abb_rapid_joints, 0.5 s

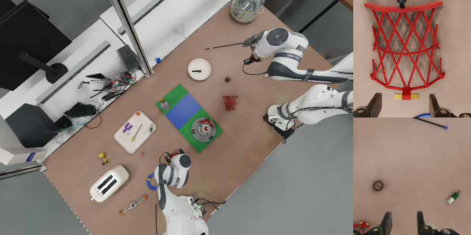R joints 16 -19 2 -127 -19 104 46, 437 -458 348, 2 -33 -94, -35 -89 30, 33. L joints -22 -4 -13 -159 30 141 37, 300 389 67, 5 36 -93, -99 13 0, 60. Camera 409 205 1181, 10 -9 -99, -68 -74 0
T_ROB_R: MoveAbsJ [16.4,-18.6,1.9,-127.4,-18.7,104.1,46.2], vmax, fine, tool0;
T_ROB_R: g_MoveTo 33.3;
T_ROB_L: MoveAbsJ [-22.4,-4.1,-13.3,-158.7,30.4,140.9,36.8], vmax, fine, tool0;
T_ROB_L: g_MoveTo 59.7;

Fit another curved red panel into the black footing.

T_ROB_R: g_MoveTo 33.0;
T_ROB_L: MoveAbsJ [-21.2,-0.8,-12.5,-158.8,34.7,143.6,33.4], vmax, fine, tool0;
T_ROB_L: g_MoveTo 60.2;
